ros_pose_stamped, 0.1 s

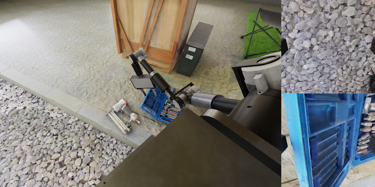R 522 -500 99, -39 -18 -90, -82 -38 43, 79. L 531 415 212, -1 0 -100, -1 -100 0, 82. Base. Head -42 50. Camera 126 -53 822, 48 -43 -77, -67 -74 0
right_pose: {position: {x: 0.5221, y: -0.4995, z: 0.0990}, orientation: {x: 0.824, y: -0.523, z: -0.117, w: 0.184}}
right_gripper: {position: 0.0788}
left_pose: {position: {x: 0.5311, y: 0.4148, z: 0.2119}, orientation: {x: -1.000, y: 0.007, z: 0.006, w: 0.002}}
left_gripper: {position: 0.0820}
base: {forward: 0.0000, left: 0.0000, turn_left: 0.000}
head: {pan: -0.729, tilt: 0.872}

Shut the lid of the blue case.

right_pose: {position: {x: 0.5161, y: -0.5024, z: 0.1059}, orientation: {x: 0.824, y: -0.525, z: -0.113, w: 0.181}}
right_gripper: {position: 0.0795}
left_pose: {position: {x: 0.5310, y: 0.4150, z: 0.2116}, orientation: {x: -1.000, y: 0.006, z: 0.007, w: 0.002}}
base: {forward: 0.0000, left: 0.0000, turn_left: 0.001}
head: {pan: -0.727, tilt: 0.872}
